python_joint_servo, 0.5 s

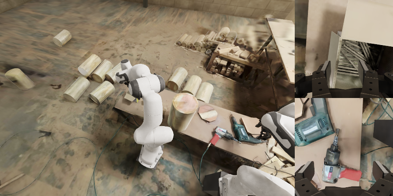R joints 0 -41 0 -154 1 113 44, 325 -320 299, -2 1 -100, -100 -1 2, 85. L joints 27 27 19 -107 -13 130 1, 449 761 134, 0 -4 -100, 14 -99 4, 41. Camera -280 228 1181, 52 24 -82, 41 -91 -1
right.servo_j([0.000, -0.709, 0.001, -2.694, 0.009, 1.968, 0.769])
right.gripper.move(0.085)
left.servo_j([0.479, 0.467, 0.337, -1.873, -0.233, 2.278, 0.010])
left.gripper.move(0.041)

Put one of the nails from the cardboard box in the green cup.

left.servo_j([0.395, 0.410, 0.391, -1.938, -0.260, 2.205, -0.374])
left.gripper.move(0.042)
